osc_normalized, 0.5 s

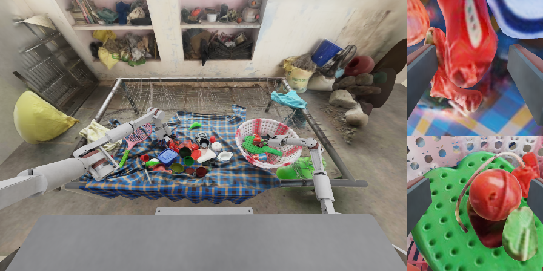R 677 -376 67, 56 44 -70, 61 -79 -2, 72. L 678 238 9, -3 -15 -99, -52 85 -12, 56. Base. Camera 117 2 839, 61 0 -79, 0 -100 0

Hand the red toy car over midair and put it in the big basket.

[-0.155, 0.444, 0.471, -0.011, -0.004, 0.538, -0.86, 0.010, -0.038, -0.090, -0.010, -0.007, -0.005, 0.64, 0.000, 0.000, -0.002]
